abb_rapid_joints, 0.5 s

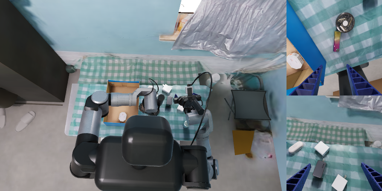R joints 1 -25 -3 -128 -25 69 -86, 414 -267 201, 73 13 -67, 16 -99 -1, 103. L joints -77 20 -75 -87 71 85 28, 284 -35 140, -2 1 -100, -40 -92 0, 52. Camera 27 -12 1341, 30 1 -95, 3 -100 0
T_ROB_R: MoveAbsJ [0.8,-25.0,-2.7,-128.2,-25.1,69.4,-85.7], vmax, fine, tool0;
T_ROB_R: g_MoveTo 103.4;
T_ROB_L: MoveAbsJ [-76.8,19.6,-75.4,-87.0,70.5,84.9,28.0], vmax, fine, tool0;
T_ROB_L: g_MoveTo 52.0;

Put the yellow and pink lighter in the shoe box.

T_ROB_R: MoveAbsJ [0.3,-29.1,-7.1,-130.3,-30.9,74.1,-85.7], vmax, fine, tool0;
T_ROB_L: MoveAbsJ [-71.8,16.7,-81.5,-84.5,61.2,76.8,27.4], vmax, fine, tool0;
T_ROB_L: g_MoveTo 39.7;
